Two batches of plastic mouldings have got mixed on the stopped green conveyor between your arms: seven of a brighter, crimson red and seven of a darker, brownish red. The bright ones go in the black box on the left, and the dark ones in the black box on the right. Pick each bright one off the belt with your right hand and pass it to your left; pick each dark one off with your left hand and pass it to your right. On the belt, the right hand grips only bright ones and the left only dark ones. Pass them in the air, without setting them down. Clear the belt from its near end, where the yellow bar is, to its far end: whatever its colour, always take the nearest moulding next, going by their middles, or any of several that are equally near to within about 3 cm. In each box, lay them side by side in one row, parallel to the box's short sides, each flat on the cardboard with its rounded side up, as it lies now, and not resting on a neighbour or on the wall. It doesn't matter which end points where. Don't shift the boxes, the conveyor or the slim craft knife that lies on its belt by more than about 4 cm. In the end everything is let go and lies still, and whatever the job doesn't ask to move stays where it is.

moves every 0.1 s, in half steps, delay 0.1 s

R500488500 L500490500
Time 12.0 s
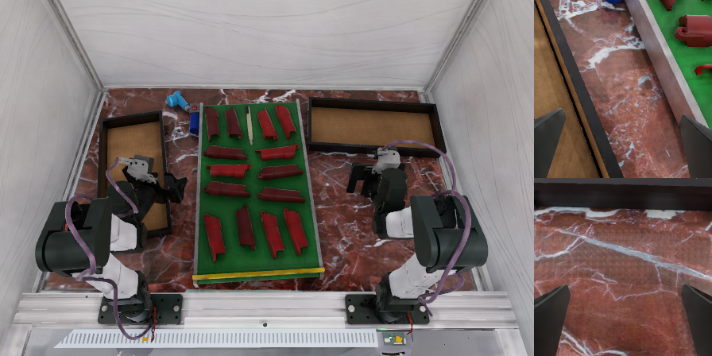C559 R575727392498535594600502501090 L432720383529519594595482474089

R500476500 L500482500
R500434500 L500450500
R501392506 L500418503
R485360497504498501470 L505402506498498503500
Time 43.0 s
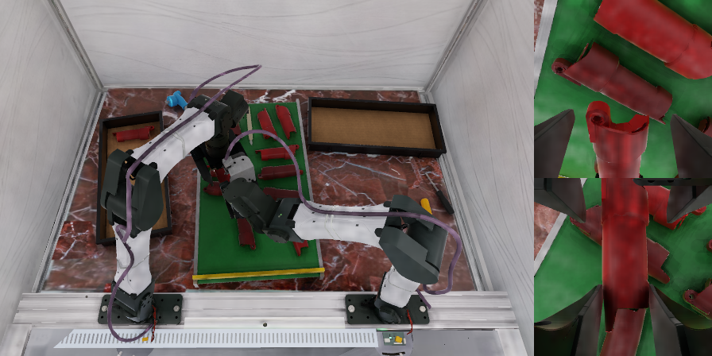C559 R481707362457549576587500549036 L471712378492599513587501549074

L498484496
L497484498
L497484498
L497484498
L497484498
L497484498
L497486498
L497488498
L497492498
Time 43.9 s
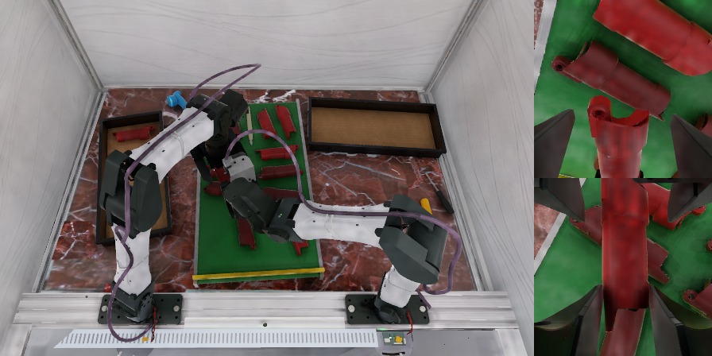C559 R481707362457549576587500549036 L472711378493599514587499549074

L497498498
L497500498
L497500498
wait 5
L498500499500500500460
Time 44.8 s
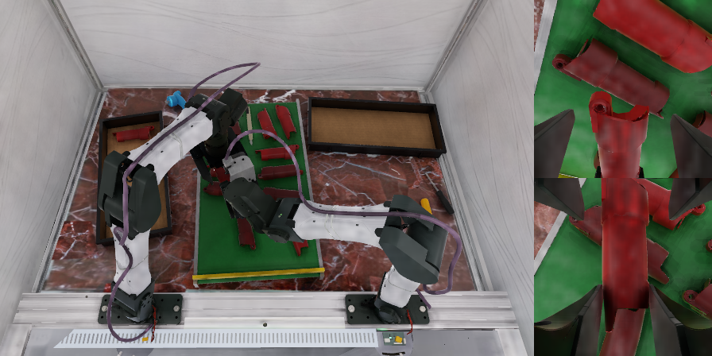C559 R481707362457549576587500549036 L472710378493599515587499549074

L498500499500500500460
L498500499500500500460
L498500499500500500476
L498500499500500500476
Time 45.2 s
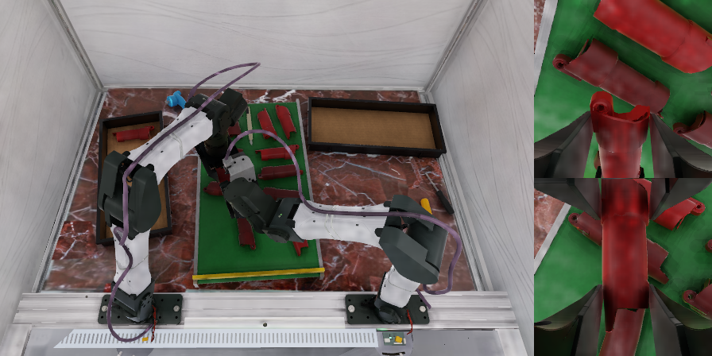C559 R481707362457549576587500549036 L471710378493599515587499549041

L498502499500500500476
R500502500500500500529
R500502500500500500529
R500502500500500500526
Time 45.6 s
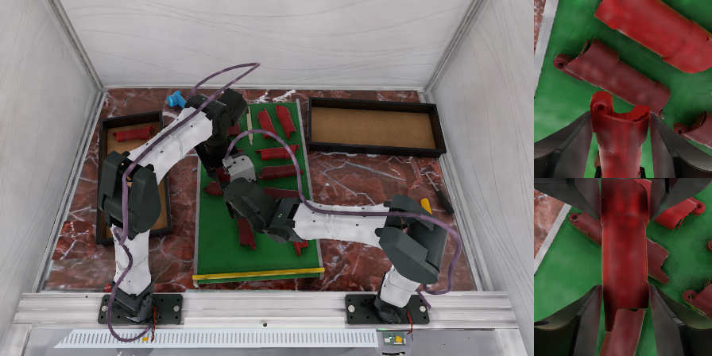C559 R481707362457549576587500549050 L471710378493599515587499549041

hold
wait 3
R507500487
R513498475
R534490443 L492496514
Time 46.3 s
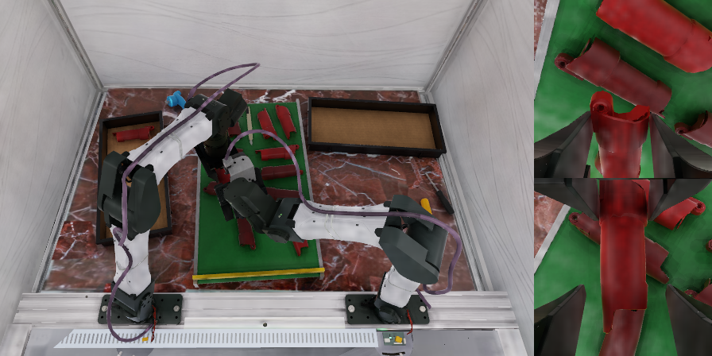C559 R481708362457550576587500549064 L471710378493599515587499549041

R551474416 L483492527
R578462399502508504500 L458482548499520502490
R601460401502514501500 L436474568500542503490
R632478420501526498500 L418484572495566506490
